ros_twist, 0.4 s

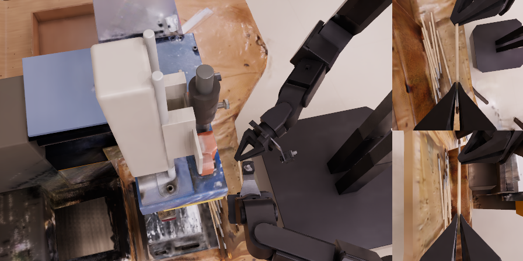R 410 40 74, 85 45 -27, 32 -4 95, 4. L 430 166 83, -5 -37 -93, -99 15 0, 4. Camera 602 386 1019, -9 -43 -90, -98 21 0

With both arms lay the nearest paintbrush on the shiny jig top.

right_twist: {linear: {x: 0.034, y: 0.062, z: 0.219}, angular: {x: -0.06, y: -0.16, z: 0.18}}
right_gripper: {position: 0.000}
left_twist: {linear: {x: 0.006, y: 0.068, z: 0.207}, angular: {x: -0.06, y: -0.15, z: 0.20}}
left_gripper: {position: 0.000}
